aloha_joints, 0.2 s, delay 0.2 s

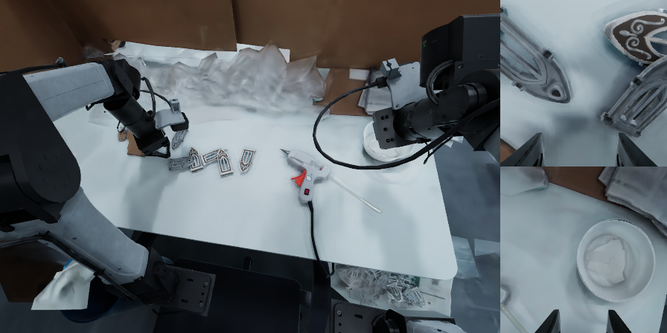R joints 9 83 69 -45 5 -13, 360 -191 168, 51 -1 -86, 30 -94 19, 31. L joints 20 108 75 -57 4 70, 324 338 44, 2 -6 -100, -76 -64 2, 48. Camera 55 -1 556, 42 16 -89, 18 -98 -9
[0.350, 1.890, 1.317, -0.996, 0.063, 1.223, 0.49, 0.149, 1.453, 1.199, -0.793, 0.089, -0.231, 0.32]

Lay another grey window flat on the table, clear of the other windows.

[0.380, 1.813, 1.224, -0.991, 0.132, 1.550, 0.50, 0.149, 1.453, 1.199, -0.793, 0.089, -0.231, 0.33]
